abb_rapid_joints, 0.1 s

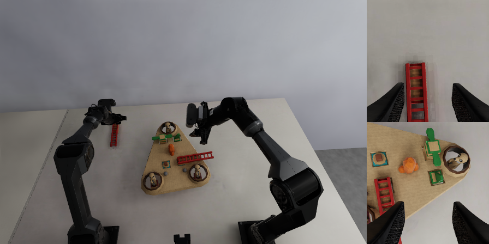R joints 23 94 -89 21 66 -69, 344 -72 283, 24 51 -82, 97 -10 23, 50. L joints 3 130 -101 1 38 1, 554 339 92, 50 4 -86, 3 -100 -3, 50. Camera -96 -35 887, 62 0 -79, -3 -100 -3
T_ROB_R: MoveAbsJ [23.2,94.2,-89.2,20.8,66.1,-68.5], vmax, fine, tool0;
T_ROB_R: g_MoveTo 49.6;
T_ROB_L: MoveAbsJ [3.0,130.4,-101.1,0.7,37.6,0.9], vmax, fine, tool0;
T_ROB_L: g_MoveTo 49.8;

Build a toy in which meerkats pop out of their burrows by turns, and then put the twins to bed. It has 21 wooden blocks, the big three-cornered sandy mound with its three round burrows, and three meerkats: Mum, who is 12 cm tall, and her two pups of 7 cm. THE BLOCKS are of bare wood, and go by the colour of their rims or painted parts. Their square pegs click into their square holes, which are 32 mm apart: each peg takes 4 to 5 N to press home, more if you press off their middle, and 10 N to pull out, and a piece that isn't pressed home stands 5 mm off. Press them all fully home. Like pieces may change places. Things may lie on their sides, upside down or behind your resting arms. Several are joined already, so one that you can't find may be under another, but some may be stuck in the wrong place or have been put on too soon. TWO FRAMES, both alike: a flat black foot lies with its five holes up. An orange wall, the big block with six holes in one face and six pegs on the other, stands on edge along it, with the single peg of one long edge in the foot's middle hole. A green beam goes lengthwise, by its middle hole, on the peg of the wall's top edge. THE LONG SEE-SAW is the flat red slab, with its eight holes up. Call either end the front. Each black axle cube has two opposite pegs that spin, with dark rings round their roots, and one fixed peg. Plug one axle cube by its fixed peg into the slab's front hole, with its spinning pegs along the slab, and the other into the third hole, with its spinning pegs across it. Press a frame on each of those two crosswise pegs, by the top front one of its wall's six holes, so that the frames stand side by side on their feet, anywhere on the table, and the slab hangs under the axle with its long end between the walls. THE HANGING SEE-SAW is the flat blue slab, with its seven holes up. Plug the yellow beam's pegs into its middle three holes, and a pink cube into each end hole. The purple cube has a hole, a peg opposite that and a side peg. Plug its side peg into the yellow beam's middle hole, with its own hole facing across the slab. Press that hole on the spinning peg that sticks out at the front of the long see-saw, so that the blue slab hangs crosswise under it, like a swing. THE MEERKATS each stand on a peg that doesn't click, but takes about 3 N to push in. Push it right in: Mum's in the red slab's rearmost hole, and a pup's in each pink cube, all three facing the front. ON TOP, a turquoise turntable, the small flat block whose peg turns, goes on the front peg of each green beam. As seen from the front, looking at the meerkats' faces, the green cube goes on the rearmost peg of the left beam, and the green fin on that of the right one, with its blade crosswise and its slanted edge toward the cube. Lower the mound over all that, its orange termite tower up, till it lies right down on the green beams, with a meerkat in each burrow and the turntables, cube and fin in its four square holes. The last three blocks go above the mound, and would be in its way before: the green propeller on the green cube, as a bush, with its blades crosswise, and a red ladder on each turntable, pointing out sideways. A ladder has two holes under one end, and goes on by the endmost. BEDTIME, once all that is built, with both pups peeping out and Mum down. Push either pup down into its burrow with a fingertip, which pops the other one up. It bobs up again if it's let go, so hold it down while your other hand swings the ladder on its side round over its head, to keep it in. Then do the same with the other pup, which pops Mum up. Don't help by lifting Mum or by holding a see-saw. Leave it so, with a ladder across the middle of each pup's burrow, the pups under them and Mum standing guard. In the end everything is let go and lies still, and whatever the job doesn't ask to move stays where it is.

T_ROB_R: g_MoveTo 49.2;
T_ROB_L: MoveAbsJ [4.0,132.6,-103.5,-0.8,38.5,0.5], vmax, fine, tool0;
T_ROB_L: g_MoveTo 49.1;
